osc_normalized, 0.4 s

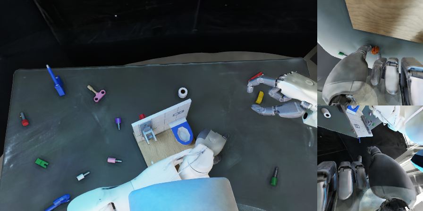R 425 -215 340, 4 78 -63, -97 -13 -21, 33, tips -43 -75 199, -39 -114 198, -20 -77 98, -1 -80 91, 17 -86 81. L 357 -183 11, 0 -26 -97, 96 -28 8, 34, tips -47 77 197, -47 121 197, -20 75 101, 1 78 94, 18 84 83. Camera 176 51 1037, 33 -2 -94, -6 -100 0

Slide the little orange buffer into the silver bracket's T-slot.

[0.000, 0.000, 0.000, 0.000, 0.000, 0.000, 0.27, 0.000, 0.000, 0.000, 0.000, 0.000, 0.000, 0.000, 0.000, 0.000, 0.000, 0.000, 0.000, 0.000, 0.000, 0.000, 0.001, -0.002, 0.008, -0.003, -0.003, -0.001, 0.35, 0.000, 0.000, 0.000, 0.000, 0.000, 0.000, 0.000, 0.000, 0.000, 0.000, 0.000, 0.000, 0.000, 0.000, 0.000]
